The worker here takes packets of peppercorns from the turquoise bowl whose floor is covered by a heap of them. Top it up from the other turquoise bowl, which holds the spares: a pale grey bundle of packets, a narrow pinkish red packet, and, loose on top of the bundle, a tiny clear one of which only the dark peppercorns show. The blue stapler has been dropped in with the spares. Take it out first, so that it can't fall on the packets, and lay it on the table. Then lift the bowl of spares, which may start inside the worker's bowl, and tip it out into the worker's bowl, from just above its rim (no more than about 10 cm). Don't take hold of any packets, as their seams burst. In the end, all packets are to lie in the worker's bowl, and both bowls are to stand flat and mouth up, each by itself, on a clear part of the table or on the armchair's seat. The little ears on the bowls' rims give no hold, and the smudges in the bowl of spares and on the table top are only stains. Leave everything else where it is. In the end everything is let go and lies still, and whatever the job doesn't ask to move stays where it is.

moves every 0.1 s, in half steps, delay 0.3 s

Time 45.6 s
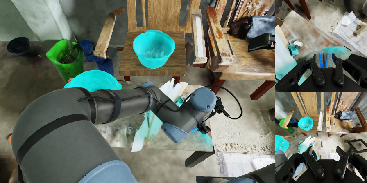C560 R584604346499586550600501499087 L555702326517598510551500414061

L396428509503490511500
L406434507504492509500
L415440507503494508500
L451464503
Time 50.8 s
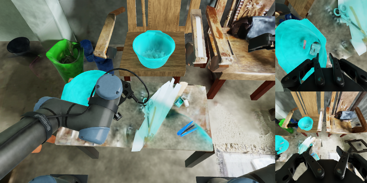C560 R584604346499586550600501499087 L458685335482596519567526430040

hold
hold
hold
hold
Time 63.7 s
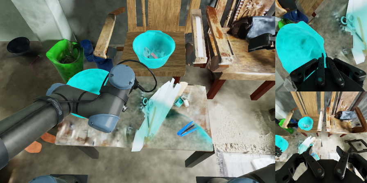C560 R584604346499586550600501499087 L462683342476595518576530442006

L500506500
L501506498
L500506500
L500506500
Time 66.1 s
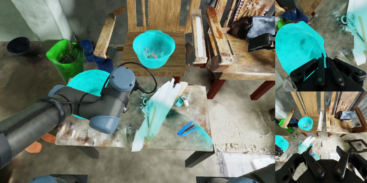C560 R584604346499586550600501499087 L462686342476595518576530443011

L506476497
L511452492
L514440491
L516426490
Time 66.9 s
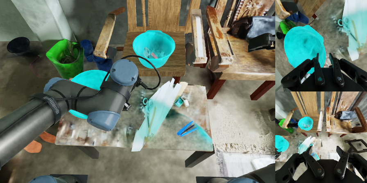C560 R584604346499586550600501499087 L464674340475595518576530442040

L504482497
hold
hold
hold
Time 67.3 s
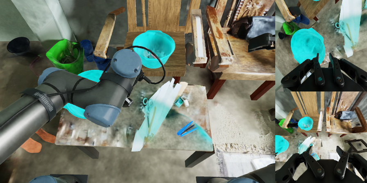C560 R584604346499586550600501499087 L467664338476595518576530442041

hold
hold
hold
hold
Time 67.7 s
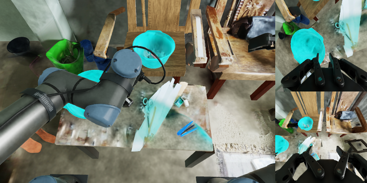C560 R584604346499586550600501499087 L467664338476595518576530442041

hold
hold
hold
hold
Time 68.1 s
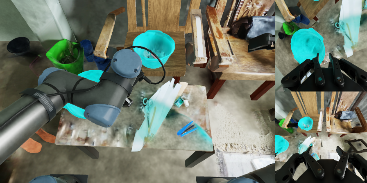C560 R584604346499586550600501499087 L467664338475595518576530442041

hold
hold
hold
hold
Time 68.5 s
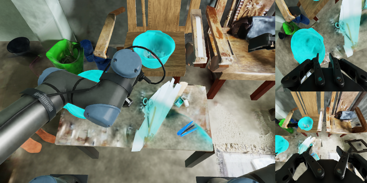C560 R584604346499586550600501499087 L467664338475595518576530442041

done
